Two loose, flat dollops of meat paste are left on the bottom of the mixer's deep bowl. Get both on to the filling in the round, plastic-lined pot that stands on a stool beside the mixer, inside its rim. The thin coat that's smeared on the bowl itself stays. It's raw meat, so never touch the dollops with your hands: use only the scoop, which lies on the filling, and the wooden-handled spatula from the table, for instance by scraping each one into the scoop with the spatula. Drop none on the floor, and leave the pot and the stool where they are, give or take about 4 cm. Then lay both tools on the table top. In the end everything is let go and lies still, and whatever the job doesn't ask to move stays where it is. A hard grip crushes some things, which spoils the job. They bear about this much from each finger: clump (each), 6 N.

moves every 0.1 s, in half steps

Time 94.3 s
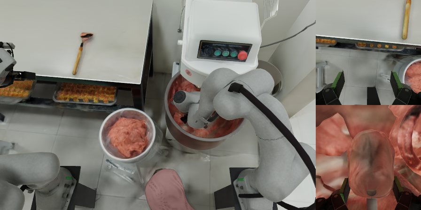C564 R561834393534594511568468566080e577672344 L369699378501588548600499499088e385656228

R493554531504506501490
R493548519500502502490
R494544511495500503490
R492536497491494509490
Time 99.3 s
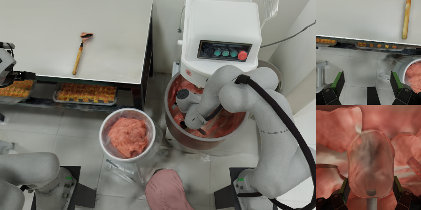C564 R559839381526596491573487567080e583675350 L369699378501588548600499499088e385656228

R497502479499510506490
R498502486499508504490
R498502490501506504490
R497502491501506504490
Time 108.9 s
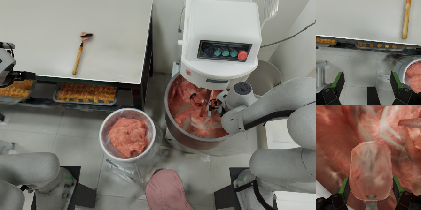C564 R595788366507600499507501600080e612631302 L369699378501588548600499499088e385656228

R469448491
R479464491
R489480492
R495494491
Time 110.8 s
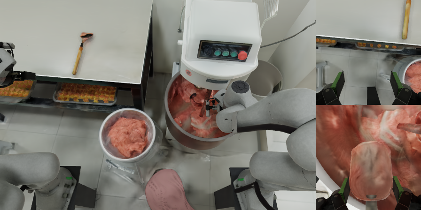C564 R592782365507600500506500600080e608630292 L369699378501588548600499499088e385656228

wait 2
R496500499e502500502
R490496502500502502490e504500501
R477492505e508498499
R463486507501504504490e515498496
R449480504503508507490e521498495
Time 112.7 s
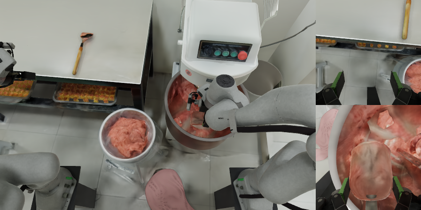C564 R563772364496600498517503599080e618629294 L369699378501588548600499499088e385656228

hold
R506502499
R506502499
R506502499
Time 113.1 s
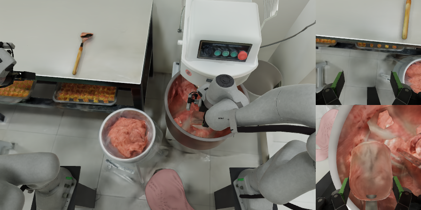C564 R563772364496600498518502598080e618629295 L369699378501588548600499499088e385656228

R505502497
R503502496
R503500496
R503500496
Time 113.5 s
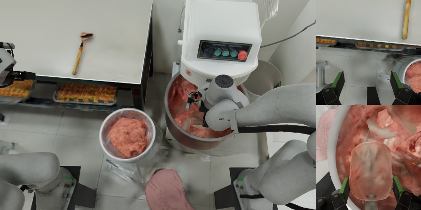C564 R563772364497600499519502598080e618629295 L369699378501588548600499499088e385656228

R503500496
R503500496
R503500496
hold
hold
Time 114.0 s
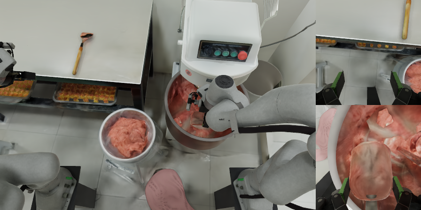C564 R564773363497600499519502598080e618629295 L369699378501588548600499499088e385656228

hold
hold
hold
hold
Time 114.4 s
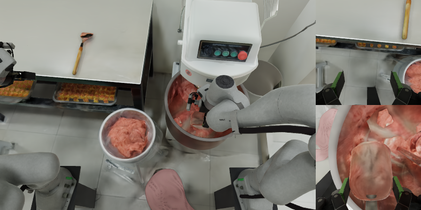C564 R564772363497600499519502598080e619629294 L369699378501588548600499499088e385656228

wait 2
R499514506
R499528510
R497558518502500498490
R496586524
R496594526
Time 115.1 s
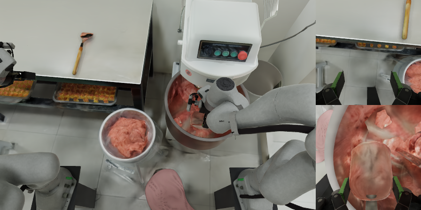C564 R564776364496600501519500598080e616630297 L369699378501588548600499499088e385656228

R496610530501500496490
R493618535
R488614539500500498490
R488618543501498496490
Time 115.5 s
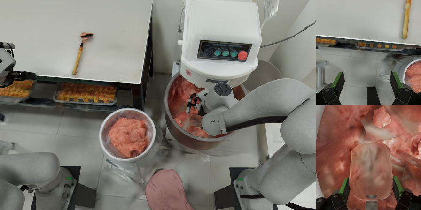C564 R565788366496600502521499598080e605633307 L369699378501588548600499499088e385656228

R485622544
R488616541501498496490
R493620544
R495624546500500498490
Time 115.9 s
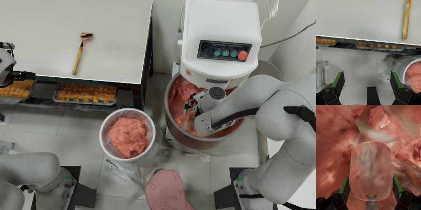C564 R563800371497600504521497598080e593640318 L369699378501588548600499499088e385656228

R498612542
R498616542
R496616538
R495604532500498500490
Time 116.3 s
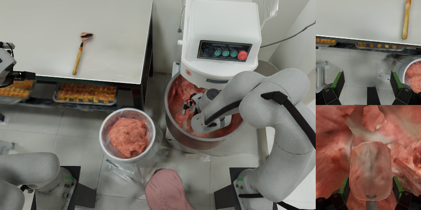C564 R564812376497600505521496598080e588648329 L369699378501588548600499499088e385656228

R494600525
R495594518
R496586512
R497570508
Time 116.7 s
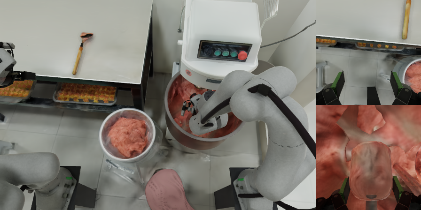C564 R563820379497600506521495598080e585655336 L369699378501588548600499499088e385656228

R499564504
R500558502
R500556500
R500558500
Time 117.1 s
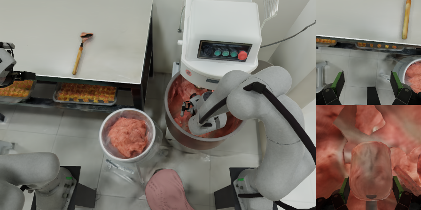C564 R563823380497600506521495598080e584659338 L369699378501588548600499499088e385656228

R500556500
R500558498
R500558498
R502554498
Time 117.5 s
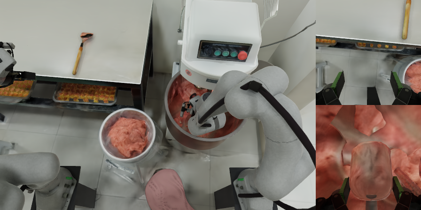C564 R563826380497600506521495598080e583661340 L369699378501588548600499499088e385656228

R503548496
R503542496
R503538496
R501536494
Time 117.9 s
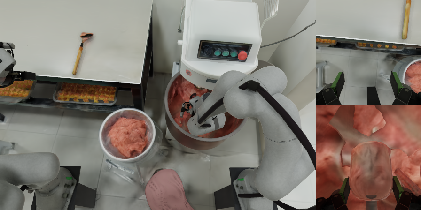C564 R563827380497600506521495598080e582662341 L369699378501588548600499499088e385656228

R501536494
R503534494
R505530495
R503520496
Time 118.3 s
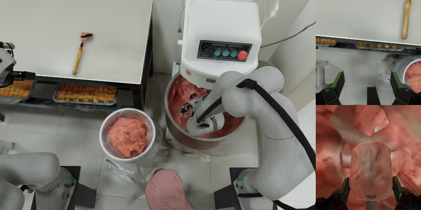C564 R563831380497600505520496598080e582665343 L369699378501588548600499499088e385656228

R500508498
hold
R498490500
R500488500
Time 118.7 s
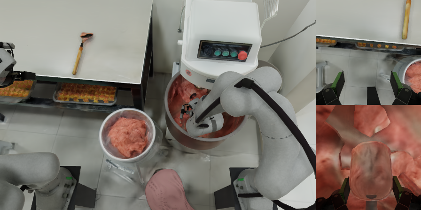C564 R563833380497600505520496598080e582667344 L369699378501588548600499499088e385656228

R502488498
R502490498
R502490498
R502490498
R502490498
R503490496
R505492495
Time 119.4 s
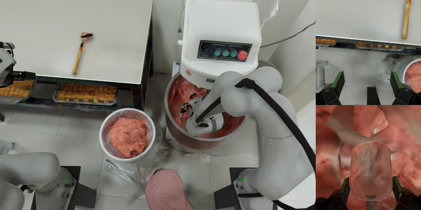C564 R562832381497600505520495598080e582666344 L369699378501588548600499499088e385656228

R505496493
R505498491
R505500495
R503500496
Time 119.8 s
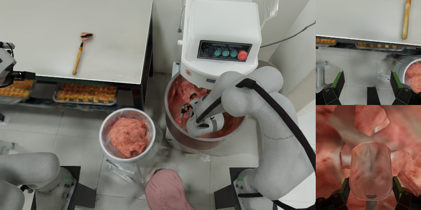C564 R563832380497600505520496598080e582666344 L369699378501588548600499499088e385656228

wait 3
R500506502
R499510504
R497518506500502502490
R497524508
R497528510
R497534510
R497538510
R497542510497502504490
R494544511
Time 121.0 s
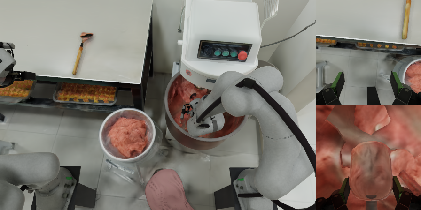C564 R564832379497600504521497598080e582666344 L369699378501588548600499499088e385656228

R494542511498502502490
R492540511
R490536511498500500490
R492534511
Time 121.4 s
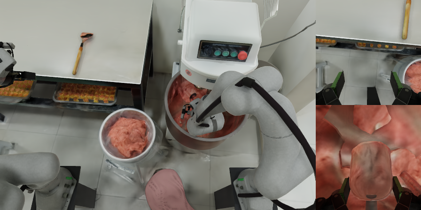C564 R564834379497600503521498598080e583667345 L369699378501588548600499499088e385656228

R492532511
R492532511
R494532511
R494532511
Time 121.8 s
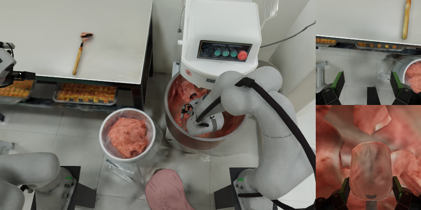C564 R564834380497600503521498598080e582668346 L369699378501588548600499499088e385656228

R495530509
R497524506
R499516504
R500506502
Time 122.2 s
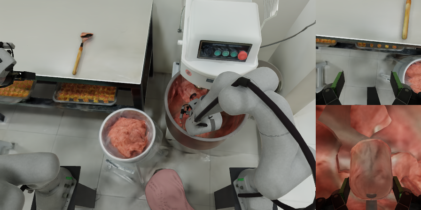C564 R563838380497600502522498598080e581671347 L369699378501588548600499499088e385656228

hold
hold
hold
hold
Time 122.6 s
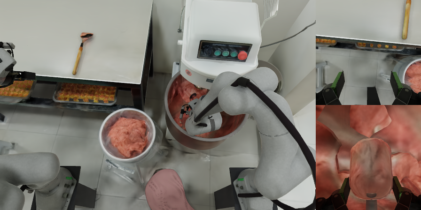C564 R563838381497600502522498598080e581672347 L369699378501588548600499499088e385656228

hold
hold
R502496498
R502496498
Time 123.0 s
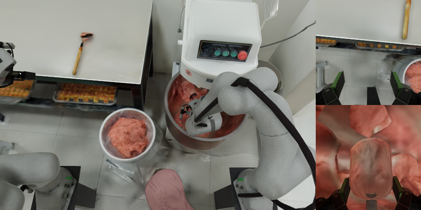C564 R563838381497600503521498598080e581672347 L369699378501588548600499499088e385656228

R502496498
R500498498498502500490
R496498499
R490500499496504501490
R484502500494504501490
R480504501493504503490
R474504500491506503490
R474504500493506503490
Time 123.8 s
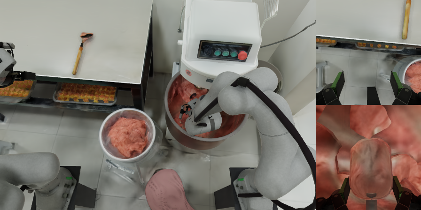C564 R562838381497600502521498598080e581672348 L369699378501588548600499499088e385656228

R472506500493506503490
R468506499493506505490
R472506498493506503490
R472506498493506503490
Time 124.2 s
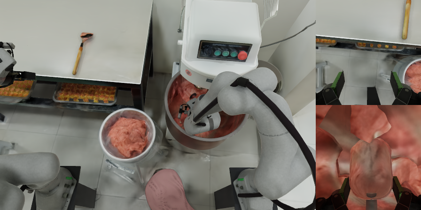C564 R560839381496600502521499598080e581672348 L369699378501588548600499499088e385656228

R474506496493504503490
R476506496493504503490
R478506497493504503490
R478506497493504503490
R479506495493504503490
R479506495493504503490
R479506495493504503490
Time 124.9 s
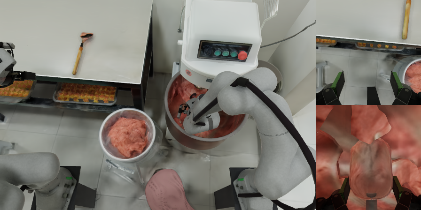C564 R559839381496600501522500598080e581672348 L369699378501588548600499499088e385656228

R482504497493504503490
R488504498
R494502499
hold
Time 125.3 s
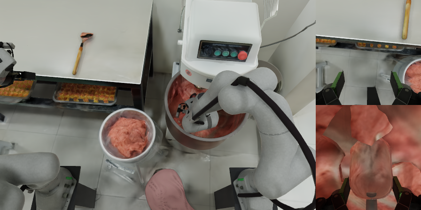C564 R557839381495600498523503597080e582673348 L369699378501588548600499499088e385656228

hold
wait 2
R495496495502512500490
R487492492504524503490
R479488491504532503490
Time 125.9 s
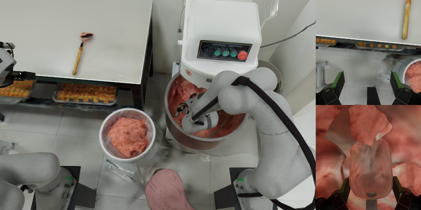C564 R556839380494600498529504595080e582673348 L369699378501588548600499499088e385656228

R477486492505536505490
R484484498508528503490
R494478501510522501490
R501472504514518502490
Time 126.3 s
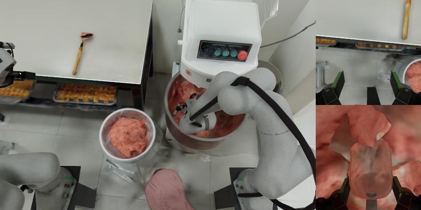C564 R553839379492600499542504591080e581673348 L369699378501588548600499499088e385656228

R506466503516516502490
R506460501518516503490
R508462499514512502490
R508464501510508500490
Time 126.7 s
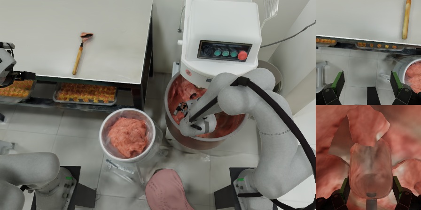C564 R552838379491599504547501588080e581673348 L369699378501588548600499499088e385656228

R510466503508504499490
R510466503508504499490
R510466503508504499490
R510466503508504499490
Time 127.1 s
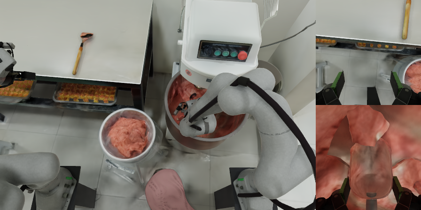C564 R552837380491599506548499587080e581673348 L369699378501588548600499499088e385656228

R510468501
R509474497
R507482497
R507492497
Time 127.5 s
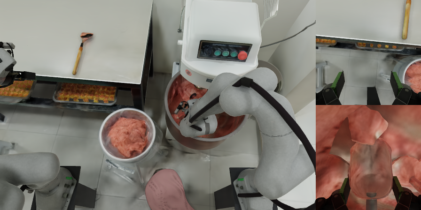C564 R553833380491599508550497587080e581669346 L369699378501588548600499499088e385656228

R506502499
R506508503
R503510505
R503510507
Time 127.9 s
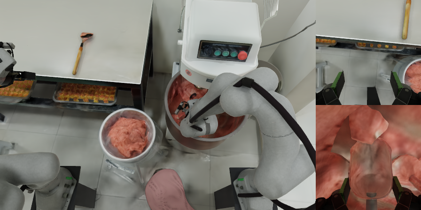C564 R553833379491599508549497587080e581669345 L369699378501588548600499499088e385656228

R501510506
R499510504
R497510504
R498510502
R498510502
R495508505502496502490
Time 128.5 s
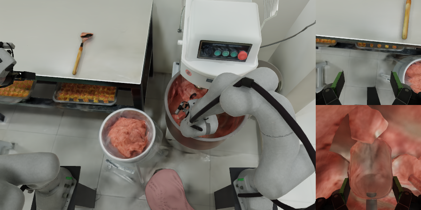C564 R554833379491599508548497587080e581669345 L369699378501588548600499499088e385656228

R493504509503492505490
R490500513507488509490
R488498512506486511490
R480502513504484513490
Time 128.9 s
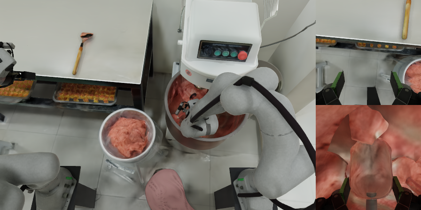C564 R554833381490599510544495590080e582670347 L369699378501588548600499499088e385656228

R476508513502484512490
R472512514500484512490
R465514515500484512490
R463520519496482512490
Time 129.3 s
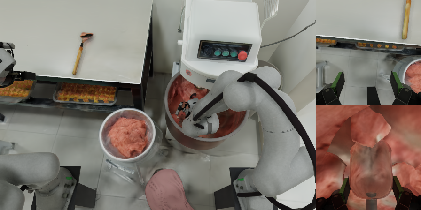C564 R552835382486599510538496592080e586672350 L369699378501588548600499499088e385656228

R463526521495482509490
R463530521491480509490
R465530521489480508490
R469524516491484509490
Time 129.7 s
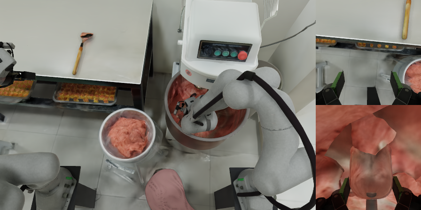C564 R549839385484598506530499595080e587676353 L369699378501588548600499499088e385656228

R473514508493490509490
R472506500494492511490
R468500495496494514490
R465496493496494514490
